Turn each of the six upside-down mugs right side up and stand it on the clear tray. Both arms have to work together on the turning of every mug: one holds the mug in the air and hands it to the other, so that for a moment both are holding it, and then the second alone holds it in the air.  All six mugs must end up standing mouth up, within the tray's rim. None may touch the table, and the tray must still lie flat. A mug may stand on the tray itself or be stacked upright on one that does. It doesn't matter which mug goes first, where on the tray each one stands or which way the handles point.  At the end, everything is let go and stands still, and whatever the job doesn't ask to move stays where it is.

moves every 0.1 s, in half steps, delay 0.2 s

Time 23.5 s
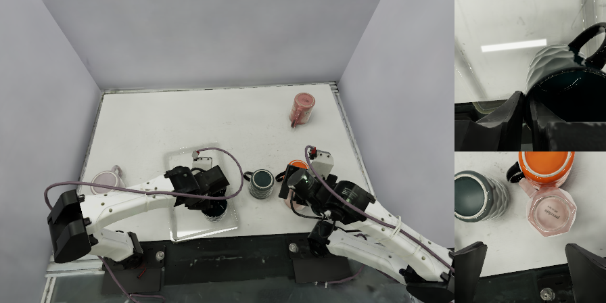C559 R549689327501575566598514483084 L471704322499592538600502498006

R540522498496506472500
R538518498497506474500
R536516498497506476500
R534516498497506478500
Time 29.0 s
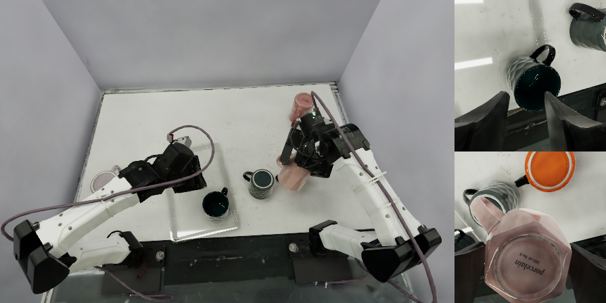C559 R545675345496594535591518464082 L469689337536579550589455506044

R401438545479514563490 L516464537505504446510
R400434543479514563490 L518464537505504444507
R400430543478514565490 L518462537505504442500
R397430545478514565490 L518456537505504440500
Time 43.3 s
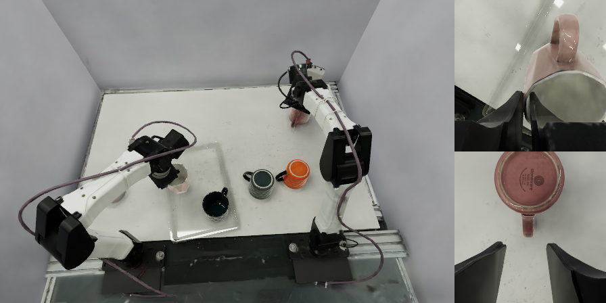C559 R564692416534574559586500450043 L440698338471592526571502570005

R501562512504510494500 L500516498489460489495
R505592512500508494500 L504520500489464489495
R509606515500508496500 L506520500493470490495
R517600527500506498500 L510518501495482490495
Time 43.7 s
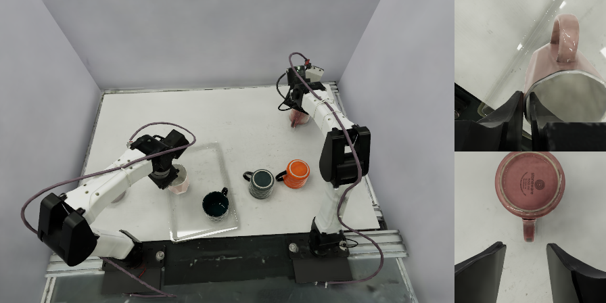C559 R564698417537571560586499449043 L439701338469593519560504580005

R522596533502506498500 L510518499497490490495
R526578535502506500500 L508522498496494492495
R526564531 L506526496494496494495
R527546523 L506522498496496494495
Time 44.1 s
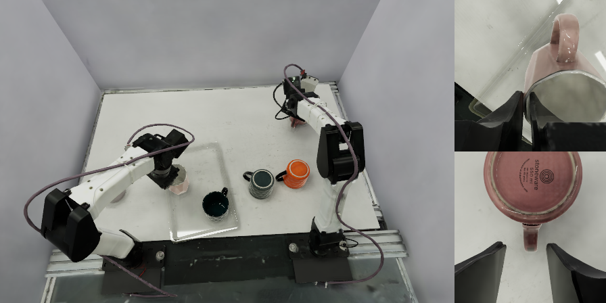C559 R564708420537571560585500448043 L440703338469594517556504582005

R521536515 L508518500496496494495
R514530509496502498460 L506514500496496494516
R512528507494500498460 L506512500496496494516
R512530505494500498472 L506510498496498494514
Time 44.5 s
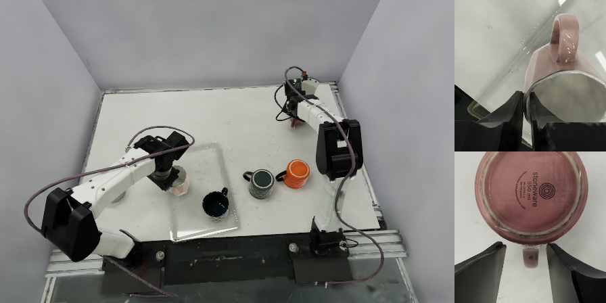C559 R566710422538569561585501447028 L440704338469594517556504583006

R512530505494502500484 L504510496494498494500
R510530505494500500483 L502510494494498496500
R510530505494500500483 L502510494494498496500
R510530505494500500490 L502510492494498496500
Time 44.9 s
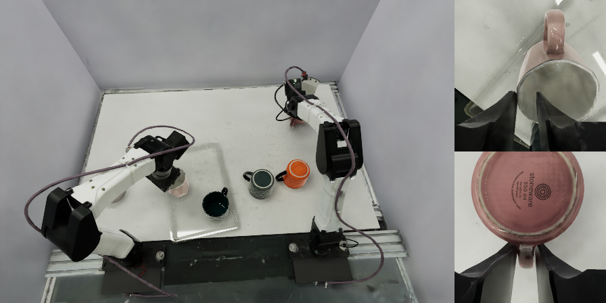C559 R566710422538569561585501447018 L440704339469594518556503583020

R510516507494500500490 L502502494494498496500
R509502511494500500490 L502492494494498496500
R509468517494500502490 L504472494494498494500
R509436521494500504490 L504450496496500494500
R503396518495500516490 L508432500503504488500
R497360518499502526490 L508426500509508482500
R487346511502504534490 L506436498513514479500
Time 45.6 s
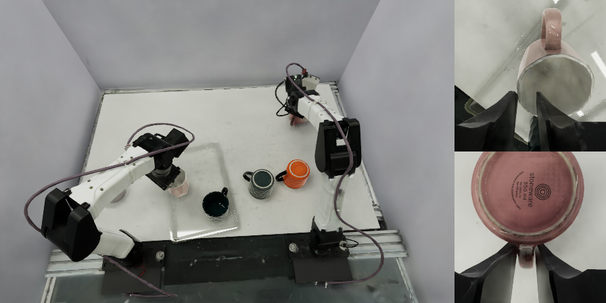C559 R566705423535575556585499448018 L441698341471594521556499583020

R480354503502506538490 L508446498515518477500
R475384487498506540490 L512460501515522477500
R462418466490506544490 L520472509519524477509
R452436453486504545490 L525482519521526475509
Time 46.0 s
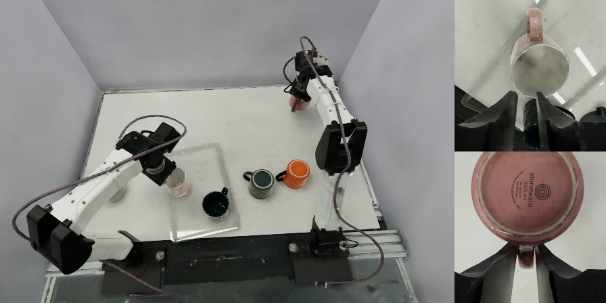C559 R563683425523579557584513448018 L441688341481593532559484579021

R454446455488504541490 L525492519519524477507
R447444451490506544490 L529492526521526475510
R439442447491506548490 L532488532528530471510
R448450457496506540490 L531490528523526475507
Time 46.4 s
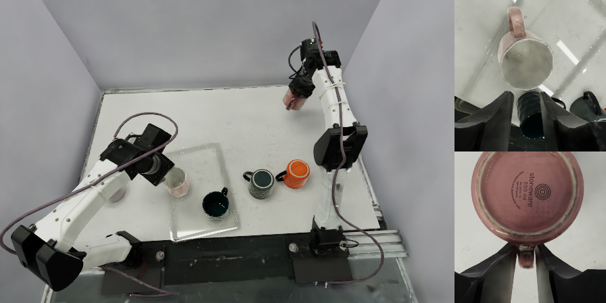C559 R558678419510586549581521446018 L442686343491590542563472573032

R444446455496506542490 L534482532527528473510
R438432453498506544490 L540478536532532472510
R448428461502506538490 L534484532525528475507
R440414453504506540490 L536480532529530474510
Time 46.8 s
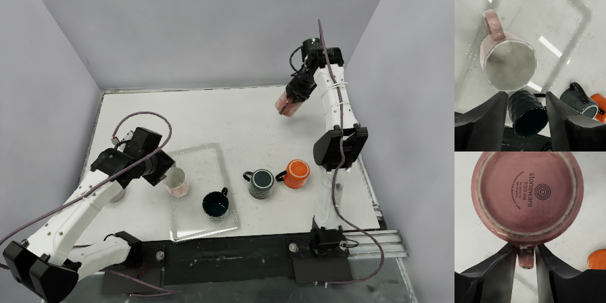C559 R552678412498592540576527441018 L445684346504584553565457563047

R431402446506504542490 L540472536534532472510
R436400452508504538490 L536478532529530476507
R427396442506502540490 L538472534533530474500
R421402436500502544490 L542466538538532472500
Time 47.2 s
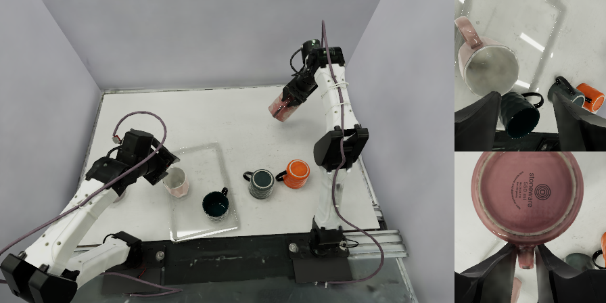C559 R545674406486593535569535437018 L447682349518576563564443551057

R431416444500500538490 L536472532533530476500
R425414438498500540490 L536464534537532474500
R422410432498502542490 L540458536542534472500
R431414440500502538490 L536462530537530476500
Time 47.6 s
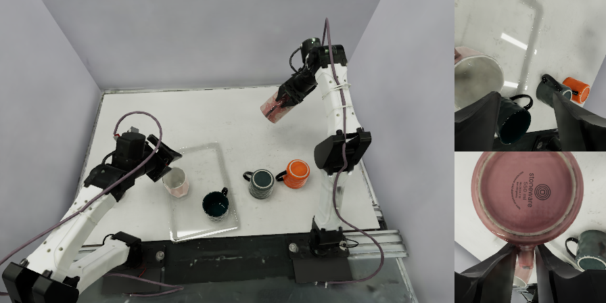C559 R538670400475592531564539434018 L449681353530566569561431539057

R424412432496502542490 L538458530539532476500
R420412430494502546490 L540450532545534474500
R431424438494502540490 L535454526541532478500
R426424432492500544490 L535454526543532476500
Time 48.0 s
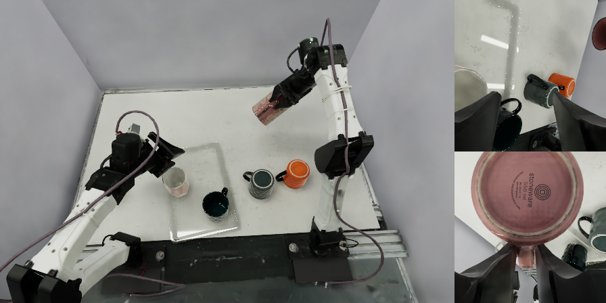C559 R531664393465590528557544431018 L452679357542553574556421526057

R420416430492500546490 L537448528545534474500
R429422438494500542490 L533454524541532478500
R421414436496500546490 L533454524541532478500
R418412431493500548490 L535448522545534476500
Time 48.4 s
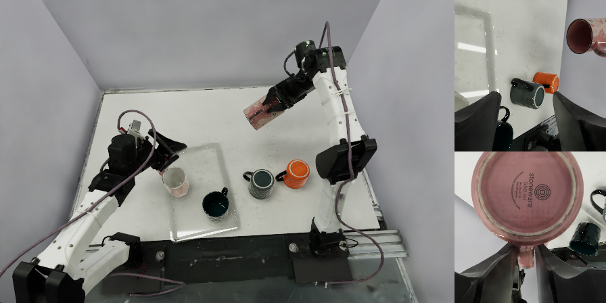C559 R524661387458588523552544427018 L454676360551540576550414512057

R429420442496502544490 L531454516541530480500
R421412440495500548490 L533454518541532478500
R419410440495502550490 L537448518543532476500
R429416448498500546490 L533450514541530478500
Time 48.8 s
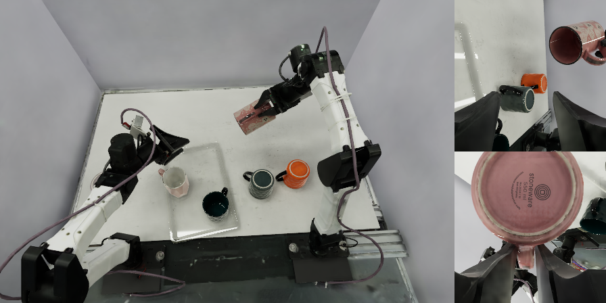C559 R516657379448584519545545423018 L458673364562524575542409495057

R429414446495500548490 L536454510541528478500
R434414452497500548490 L536450506541528480500
R438418457497500548490 L536450504541526482500
R446422461498498544490 L528458500535524486500
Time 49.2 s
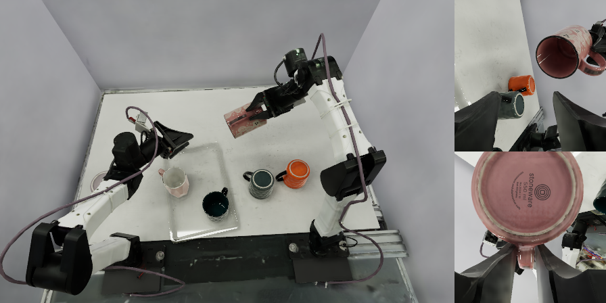C559 R509653373441579517538546419018 L462670369569510572532407482057

R450420463500496544490 L528460494535522486500
R454422467500496542490 L531462490535524486500
R458426468500494542490 L531470490533524488500
R458426466500494540490 L529474488531522490500
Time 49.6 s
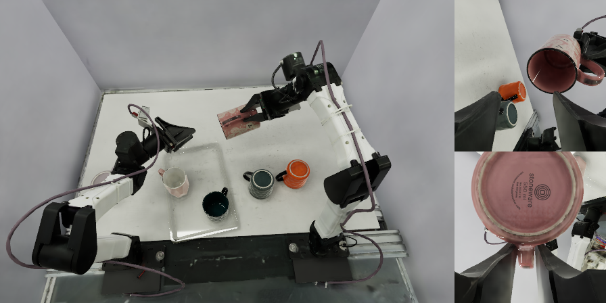C559 R506652371436575517532546417018 L464667371572499570525407473057

R462426466502492540490 L525472485529520492500
R462426466502492538490 L525470483529520492500
R464424466502492538490 L525470483529520492500
R466426470504490536490 L521474485524518495500
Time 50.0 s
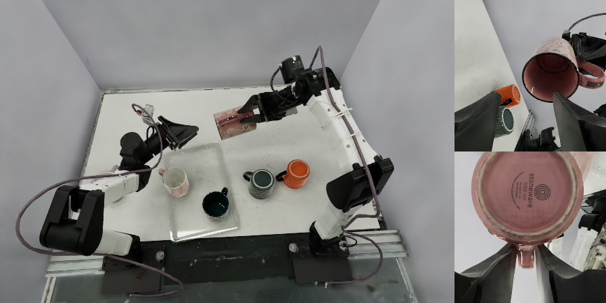C559 R504651369432571516528545415018 L467667372574491566519408466057

R469428472504490532490 L517474483522516497500
R473430473504490530490 L511472483520514499500
R475432473504490528490 L511472483520512499500
R477434473506488528490 L511478485518512501500
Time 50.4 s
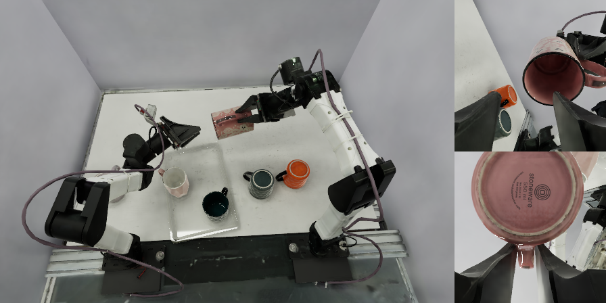C559 R502650369430569516525545414018 L468666372576487564516409462057

R477434473506488528490 L509480486516510501500
R477434473506488528490 L509482486516510503500
R477434473507488526490 L509484486514510503500
R477434473507488526490 L509484486514510503500
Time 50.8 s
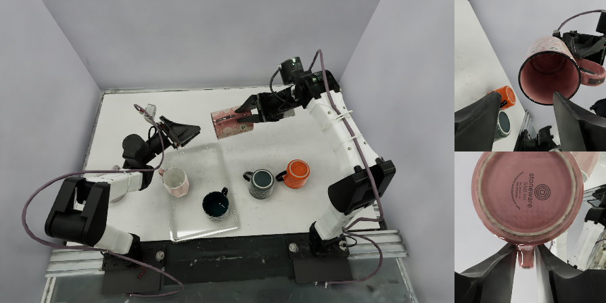C559 R502650369429569516525545414018 L469665372576486563515409461057

R479434473507488526490 L509484486514510503500
R477434473507488526490 L509484486514510503500
R477434473507488526490 L509484486514510503500
R477434473507488526490 L509484488514510501500
R479434473507488526490 L506484492514508501500
R477434473507488526490 L504490496510504501500
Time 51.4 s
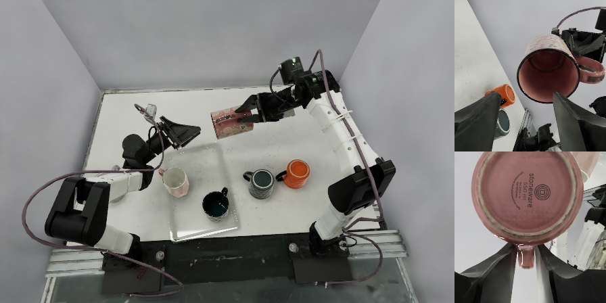C559 R502650369429569516524545414018 L469664371578484560514410458057

R479438473507488526490 L502496498
R481442475507488524490
R481446477505490522490
R483450477503490522490
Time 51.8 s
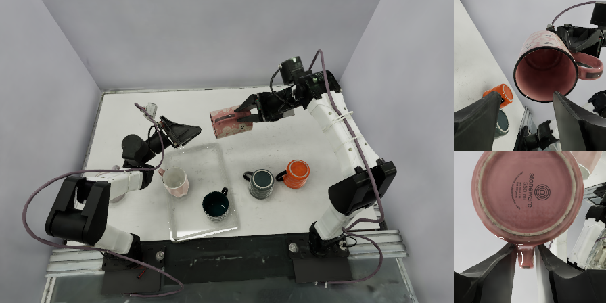C559 R502648368428567516524547415018 L470663370579483559513411456057

R483452479503490520490
R483452479505490520490
R483452479505490520490
R483452479505490520490
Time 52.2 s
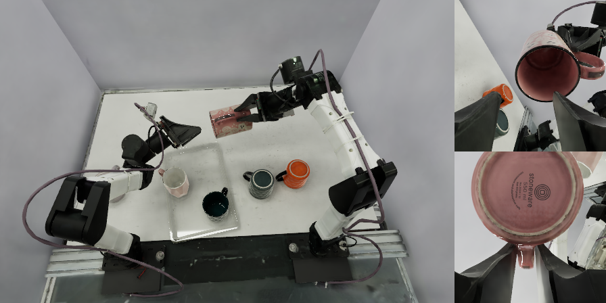C559 R502648368427567516524547415018 L470663370579482559513411455057

R483450479505490520490
R483452479503490520490
R485454479503490520490
R487458481503490518490
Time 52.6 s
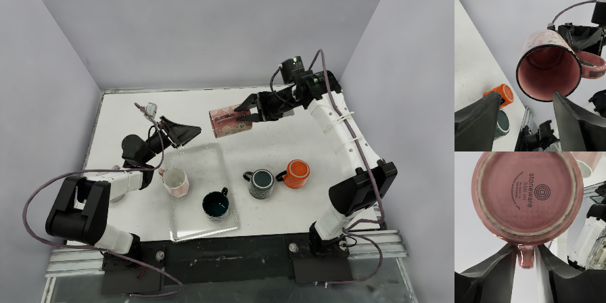C559 R501647368427566516524547415018 L470663370579482559514412455057

R487460483503492518490
R487460483503492516490
R487460483503492516490
R489462483503492516490
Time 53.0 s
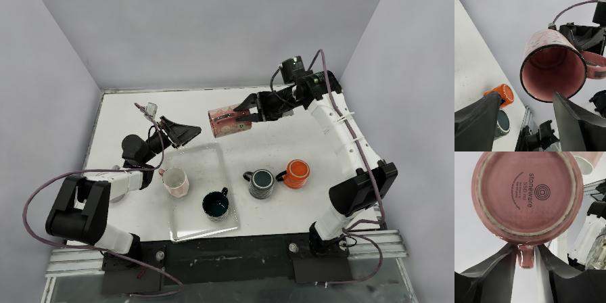C559 R501647367426565516524548415018 L470663370579482559514412455057

R487462483503492516490
R485464481503492516490 L504508508
R483464481503492516490 L507516516496500498500
R483464481501492516490 L529516524494500496500
R481468481501492514490 L547512525492500494500
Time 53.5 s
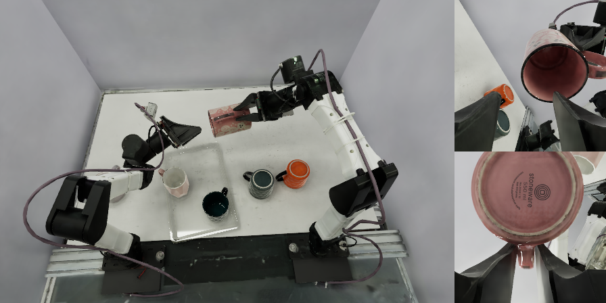C559 R501646367426565517523549416018 L471665372579483558514411455057

R481470483499492514490 L561500521494500494500
R481472485501492514490 L559490523496496494500
R483472485501492514490 L543490524496492494500
R483472487501494514490 L529494524496490496500
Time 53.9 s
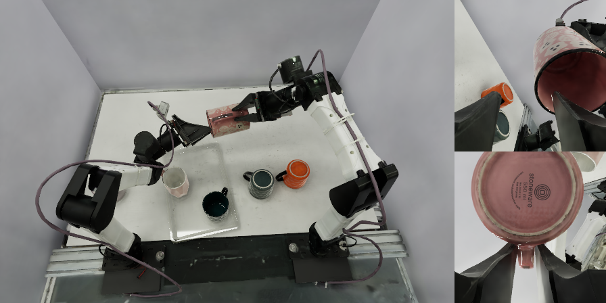C559 R499645366425564516524548416018 L481665373582482555510411456057

R485472487501494514490 L511504521494490498460
R487472487501494514490 L499508518494490500460
R489474487501494512490 L493508516494492502460
R489472489501494512490 L493510512494492502481
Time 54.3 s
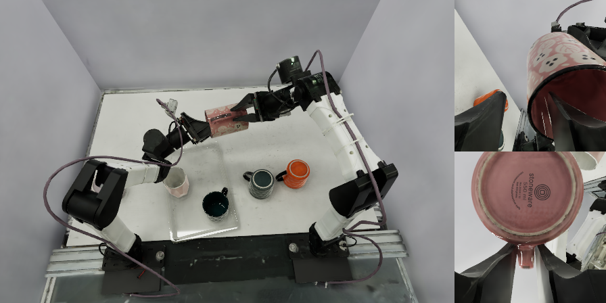C559 R499646366425564516524548416018 L485664375581480556509411455016

R489470489503494512490 L493512512492494502487
R492472492501494512490 L494510508494494502493
R493472490501494512490 L494512506494496502493
R492472492501494512490 L494512506494496502493
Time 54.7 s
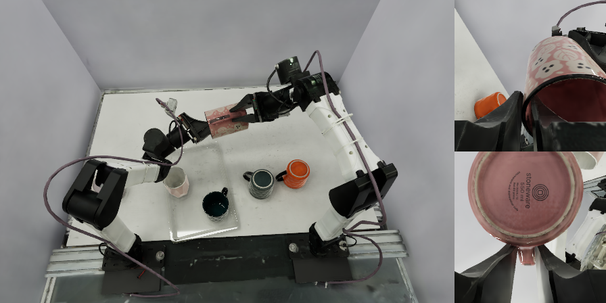C559 R498645366425564515524549416018 L485664375580481557510411456008

R499488490496498506490 L492494506500494498493
R502504492492500500490 L492476504504494492493
R503504490492500502515 L490476503504494492493
R503502490492500502515 L490476503504494492493
R503502490492500502514 L490478503504494494493
R502510492490500499500 L490472503504494492493
R502518496486500497500 L490464501507494490493
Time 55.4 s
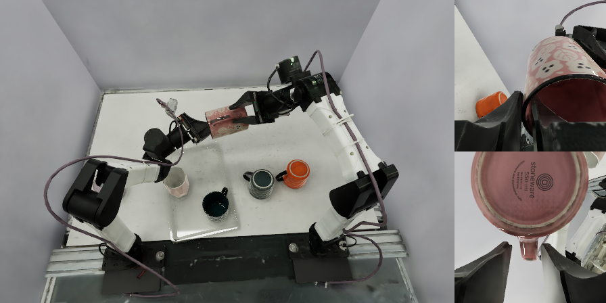C559 R498643365424562517523551417032 L485666376580483557511410457008

R502522498486500495500 L490460499509494488493
R502522498486500495500 L490458499511494489493
R514518499486500495500 L486456497511494489493
R524514499486500495500 L482456497511496489493
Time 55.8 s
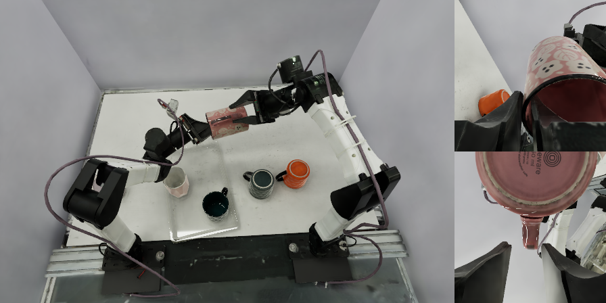C559 R498643365423562517523551417032 L485667376580484558512410458008

R546508498488498495506 L476456495511496491493
R564504499492494494506 L468458490510496493493
R572512496497482488507 L463458480510500503493
R569524490501470484500 L453458471509502513493
R545550482501460480500 L450452459511504523493
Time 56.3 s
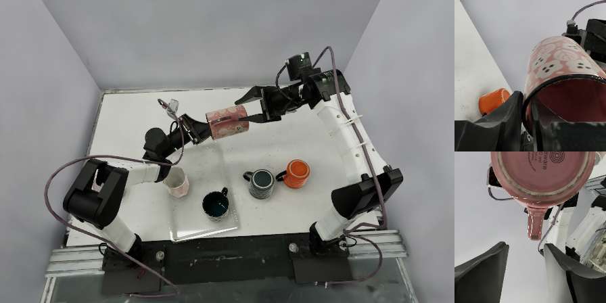C559 R507638366423561520525556421039 L483669376581488557515410460008

R529576478499456478500 L453444449512506529493
R516588471501454476500 L459452440512508533493
R510586472505452478500 L465466438508510536493
R505586474509452476500 L467476442504512538493
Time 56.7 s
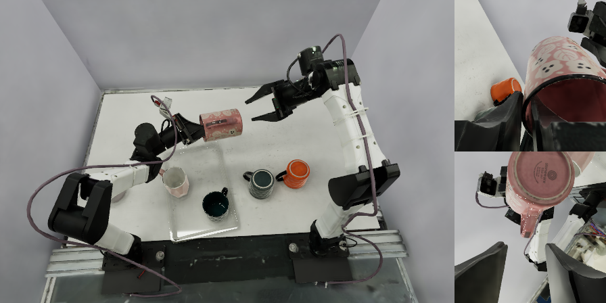C559 R511643366426566512542560432040 L477665370584499555528414457008

R503594474509452474500 L465476446504510540493
R503602476508452470500 L465472446504510540493
R507608478508452468500 L463472442504512540493
R509608480508452466500 L465472438504514540493
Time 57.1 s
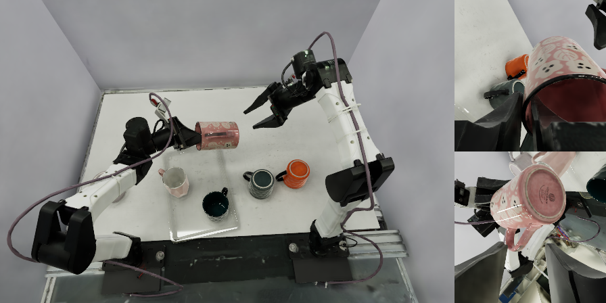C559 R510650364428570506559565452040 L473666363584519551544421457008

R511610479506452464500 L465476436502514540493
R513608479506452462500 L464480432502514540493
R515606477506450462500 L464480432502512540493
R517606477506450460500 L464480432502512540493
